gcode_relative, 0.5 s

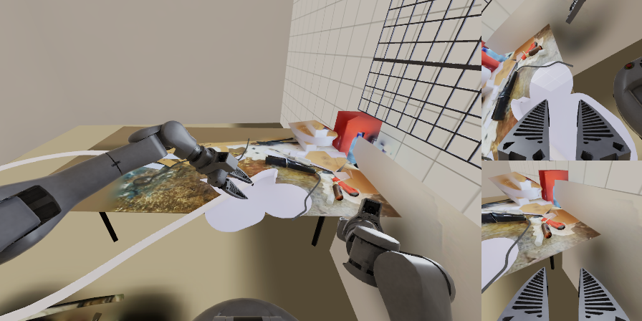R 329 -354 91, 69 -44 -57, -53 -85 0, 61. L 449 4 144, 22 -65 -73, -83 27 -49, 56. Base. Camera -119 26 599, 86 0 -50, 0 -100 1

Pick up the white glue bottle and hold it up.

T1 G91 G1 X0.0 Y0.0 Z0.0 A0.0 B0.0 C0.0 S61.7
T2 G91 G1 X0.0 Y0.0 Z0.0 A0.0 B0.0 C0.0 S55.7
M100 (base) 22.0 -12.4 1.4
